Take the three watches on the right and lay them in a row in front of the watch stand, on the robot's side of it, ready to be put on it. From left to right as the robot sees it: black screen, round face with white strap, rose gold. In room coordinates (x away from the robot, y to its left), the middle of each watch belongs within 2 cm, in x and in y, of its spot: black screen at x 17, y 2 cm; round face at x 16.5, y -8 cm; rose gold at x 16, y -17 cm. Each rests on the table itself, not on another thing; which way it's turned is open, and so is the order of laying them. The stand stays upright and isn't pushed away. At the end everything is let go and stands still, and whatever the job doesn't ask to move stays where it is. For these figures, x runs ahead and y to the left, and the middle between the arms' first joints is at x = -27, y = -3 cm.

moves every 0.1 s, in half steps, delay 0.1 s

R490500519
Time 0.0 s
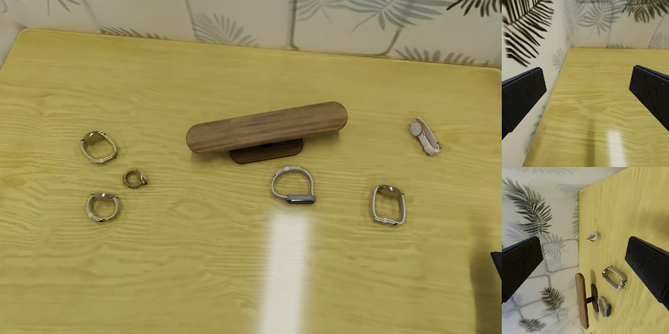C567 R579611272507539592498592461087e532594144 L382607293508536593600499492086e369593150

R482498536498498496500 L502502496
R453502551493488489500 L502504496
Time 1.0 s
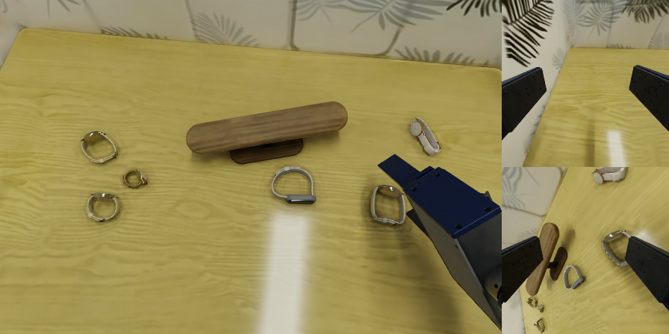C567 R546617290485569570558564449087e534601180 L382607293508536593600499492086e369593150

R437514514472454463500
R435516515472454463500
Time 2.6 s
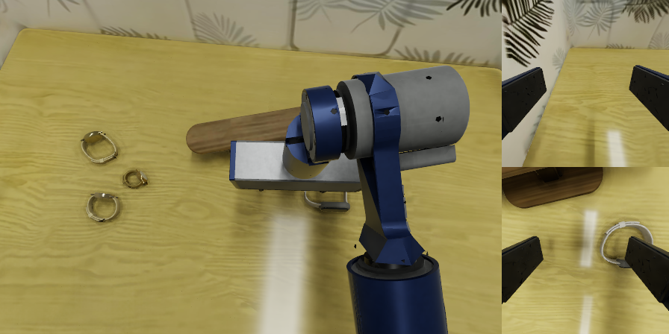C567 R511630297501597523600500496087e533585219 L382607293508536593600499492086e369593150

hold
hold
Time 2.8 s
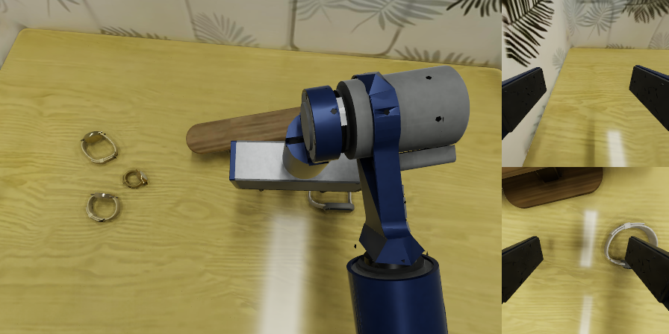C567 R511630297501597523600500496087e533585219 L382607293508536593600499492086e369593150

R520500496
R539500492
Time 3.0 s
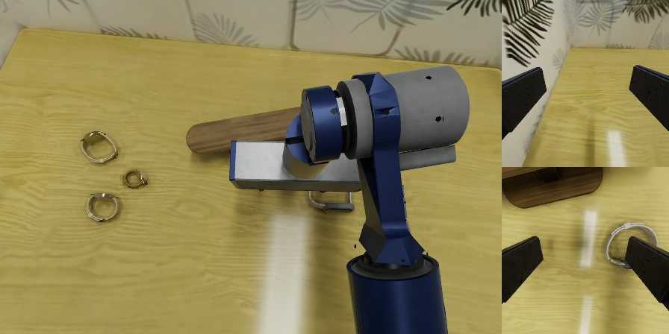C567 R512630297500597524600501496087e534585219 L382607293508536593600499492086e369593150

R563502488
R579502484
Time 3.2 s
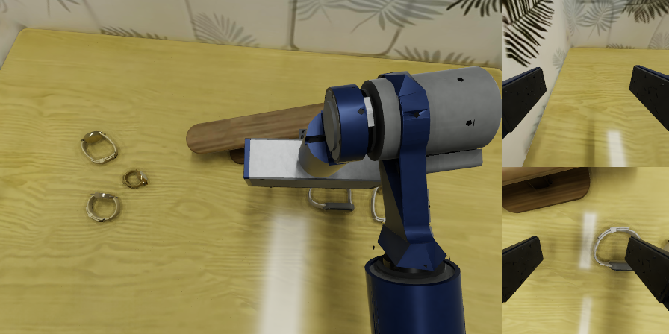C567 R517629297501597525600500496087e536587218 L382607293508536593600499492087e369593150

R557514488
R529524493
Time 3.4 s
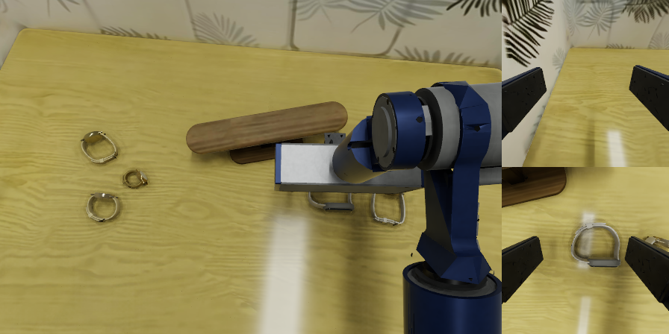C567 R525629295501597525600500495087e540589217 L382607293508536593600499492087e369593150

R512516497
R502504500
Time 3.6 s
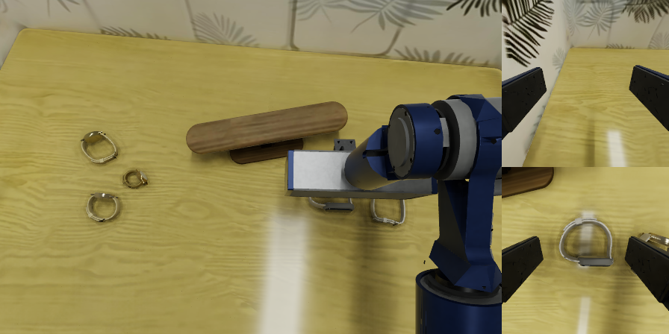C567 R527632294501597524600500496087e542591216 L382607293508536593600499492087e369593150

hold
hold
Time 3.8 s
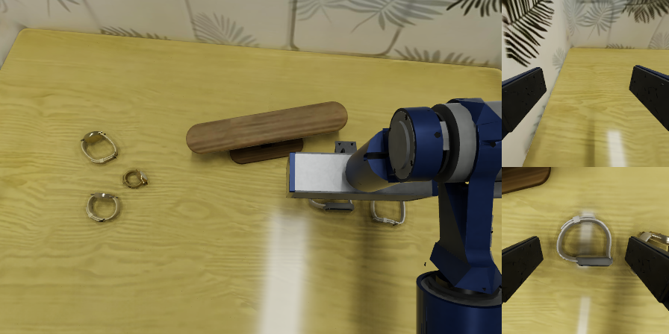C567 R527632294501597524600500496087e542591215 L382607293508536593600499492087e369593150

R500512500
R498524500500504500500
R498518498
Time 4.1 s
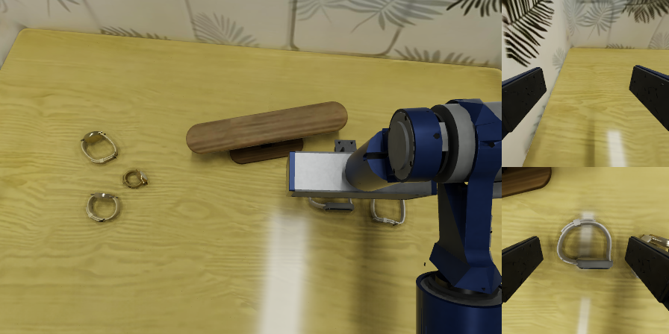C567 R527633295501597525600500495087e542591215 L382607293508536593600499492087e369593150

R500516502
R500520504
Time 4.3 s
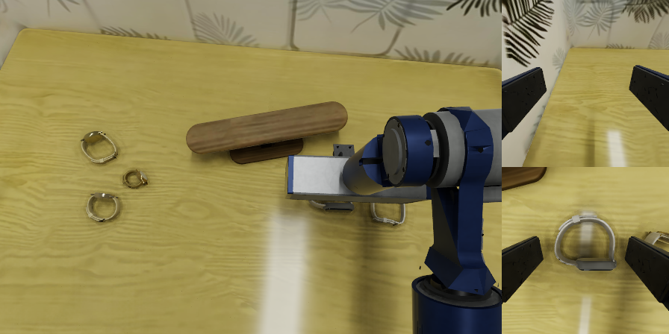C567 R527635295501597524600500494087e542592214 L382607293508536593600499492087e369593150

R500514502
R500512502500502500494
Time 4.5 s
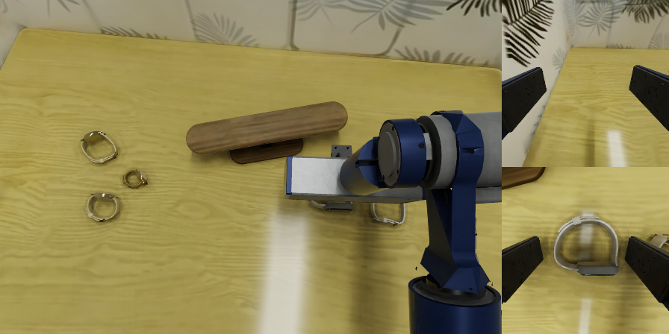C567 R527637295501597524600500495087e542592214 L382607293508536593600499492087e369593150

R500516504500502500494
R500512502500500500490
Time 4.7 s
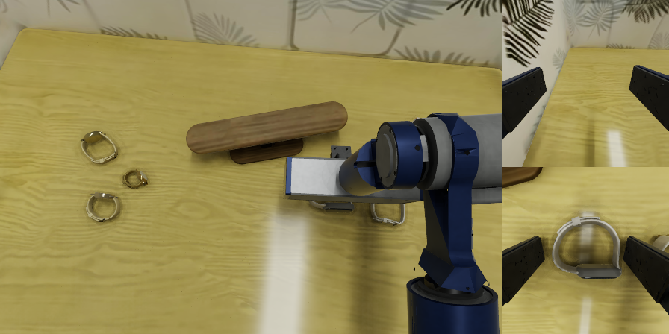C567 R527638296501597525600501494082e542592214 L382607293508536593600499492087e369593150

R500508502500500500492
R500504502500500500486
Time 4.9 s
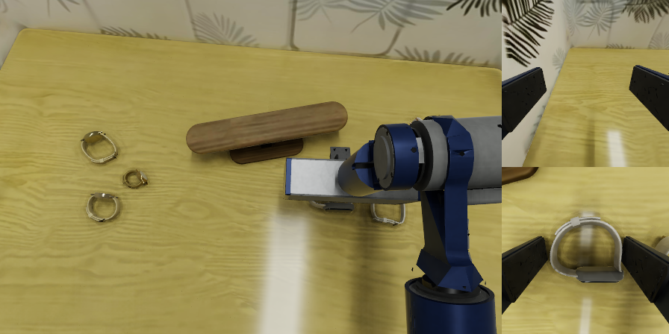C567 R527640296501597525600500494076e542592213 L382607293508536593600499492087e369593150

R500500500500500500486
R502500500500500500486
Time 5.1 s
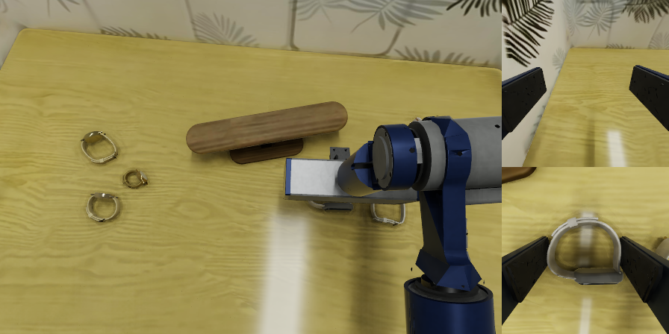C567 R527640296501597525600500494068e542592213 L382607293508536593600499492087e369593150

R502500500500500500493
R500500500500500500486
